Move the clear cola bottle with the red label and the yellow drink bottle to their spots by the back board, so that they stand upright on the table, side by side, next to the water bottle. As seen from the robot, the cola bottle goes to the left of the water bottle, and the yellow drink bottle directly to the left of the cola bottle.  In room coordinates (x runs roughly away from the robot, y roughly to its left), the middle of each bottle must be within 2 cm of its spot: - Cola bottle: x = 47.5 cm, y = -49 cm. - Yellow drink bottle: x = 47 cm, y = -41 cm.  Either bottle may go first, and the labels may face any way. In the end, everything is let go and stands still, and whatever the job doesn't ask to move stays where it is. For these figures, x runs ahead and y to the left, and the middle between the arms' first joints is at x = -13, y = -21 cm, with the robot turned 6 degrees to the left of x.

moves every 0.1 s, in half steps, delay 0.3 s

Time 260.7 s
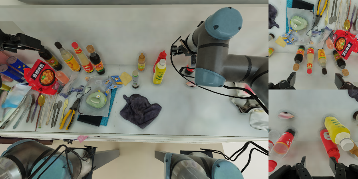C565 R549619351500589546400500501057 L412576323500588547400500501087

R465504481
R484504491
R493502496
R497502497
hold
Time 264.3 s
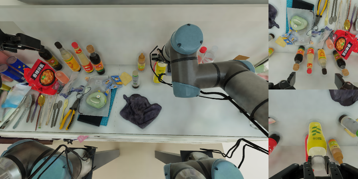C565 R536622349501588547400500502032 L412576323500588547400500501087

R590420474
R576438477
R552458482
R532474489
R518486495
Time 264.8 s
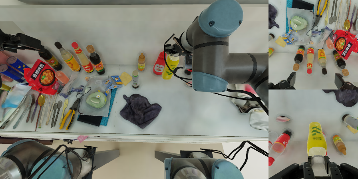C565 R549607345501588547400500502032 L412576323500588547400500501087

R510492498
R504496501
hold
hold
hold
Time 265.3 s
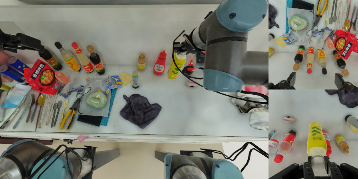C565 R553604344501588547400500502032 L412576323500588547400500501087

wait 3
R508516515
R530548555
R565596601
R597640636
R614664644
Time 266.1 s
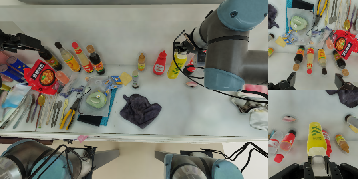C565 R553604345501588548400500502031 L412576323500588547400500501087

R605652622
R578612583
R550572549
R528540523
R515520511
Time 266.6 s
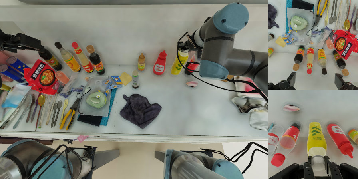C565 R567624364501588548400500502031 L412576323500588547400500501087

R507510504
R503504500
hold
hold
R497498497
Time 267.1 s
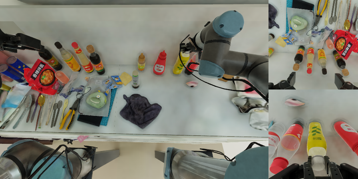C565 R571629367501588548400500502031 L412576323500588547400500501087

R497496497
R499496499
R499496499
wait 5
R501504501499498501490
R500508503
R500508503499498501514
R501508501497500500513
R501506501499500499513
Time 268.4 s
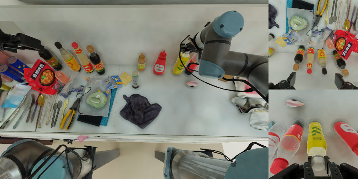C565 R570629367501588547400500501031 L412576323500588547400500501087

R501504501500500500513
R500492494500500500513
R499478486
R499452472500500500513
R500428459500500500513
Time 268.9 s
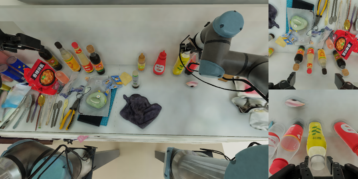C565 R570629367500588547400500501044 L412576323500588547400500501087

R500410450500500500540
R501396446500500500540
R501406449500500500537
R500416456500500500530
R500442467500500500522
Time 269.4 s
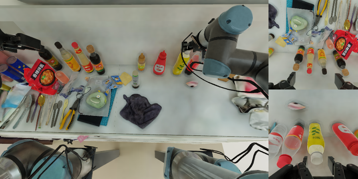C565 R570619361500588547400500501062 L412576323500588547400500501087

R499464480500500500506
R500480489
R500490494
R500494497
R501498499
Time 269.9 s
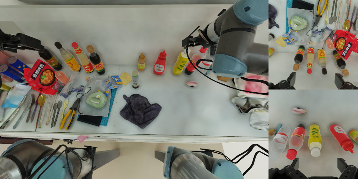C565 R570611357501588547400500501088 L412576323500588547400500501087

hold
hold
hold
hold
hold
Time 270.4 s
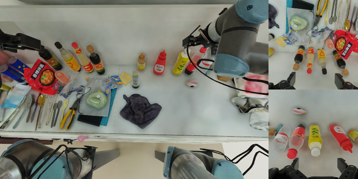C565 R570610357500588547400500501088 L412576323500588547400500501087

hold
hold
hold
hold
hold
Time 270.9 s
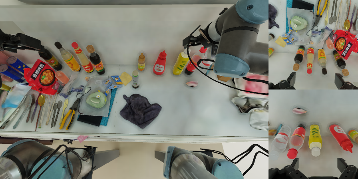C565 R570610357500588547400500501088 L412576323500588547400500501087

hold
hold
hold
hold
hold
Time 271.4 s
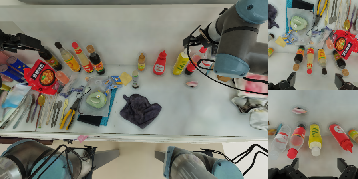C565 R570610357501588547400500501088 L412576323500588547400500501087

done
